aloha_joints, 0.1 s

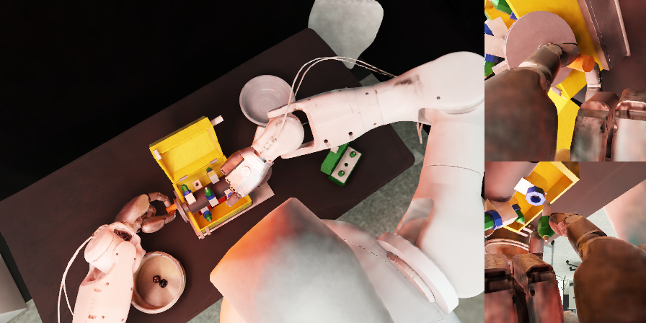R joints 106 -51 -27 114 -123 -11 27, 317 -44 188, 4 23 -97, -22 -95 -23, 14, tips -48 -82 193, -47 -104 195, -28 -77 96, -8 -81 89, 10 -88 81. L joints 58 -60 17 99 -75 19 -11, 412 119 93, -30 -58 -76, 93 0 -37, 15, tips -49 81 192, -48 104 192, -29 79 95, -10 81 92, 9 87 81. Camera 188 45 1038, 22 -17 -96, -61 -79 0
[1.015, -1.056, 0.295, 1.723, -1.303, 0.331, -0.195, 0.15, -0.049, 0.081, 0.192, -0.048, 0.104, 0.192, -0.029, 0.079, 0.095, -0.010, 0.081, 0.092, 0.009, 0.087, 0.081, 1.845, -0.885, -0.465, 1.992, -2.155, -0.189, 0.466, 0.15, -0.048, -0.082, 0.193, -0.047, -0.104, 0.195, -0.028, -0.077, 0.096, -0.008, -0.081, 0.089, 0.010, -0.088, 0.081]

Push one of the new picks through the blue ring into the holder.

[1.015, -1.056, 0.295, 1.723, -1.303, 0.331, -0.195, 0.00, -0.049, 0.081, 0.192, -0.048, 0.104, 0.192, -0.029, 0.079, 0.095, -0.010, 0.081, 0.092, 0.009, 0.087, 0.081, 1.965, -0.759, -0.544, 1.972, -2.130, -0.150, 0.451, 0.00, -0.048, -0.082, 0.194, -0.047, -0.104, 0.195, -0.028, -0.077, 0.096, -0.008, -0.081, 0.089, 0.010, -0.088, 0.081]
